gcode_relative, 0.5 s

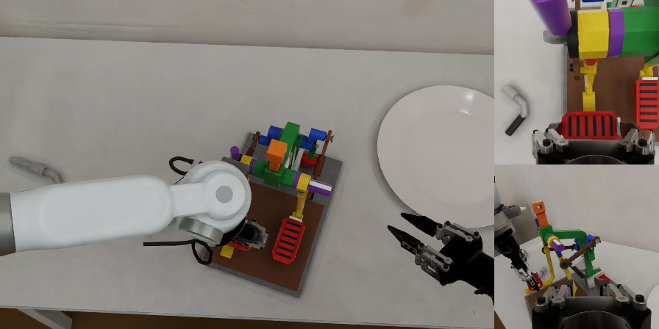R 431 -214 221, 58 72 -37, 72 -67 -17, 34. L 438 52 85, 18 -4 -98, -25 -97 -1, 84. Camera 113 -1 1092, 42 3 -91, 8 -100 0

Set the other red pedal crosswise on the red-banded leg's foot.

T1 G91 G1 X0.0 Y0.0 Z0.0 A0.0 B0.0 C0.0 S35.1
T2 G91 G1 X-0.7 Y-0.4 Z-10.4 A0.0 B0.0 C0.5 S42.8
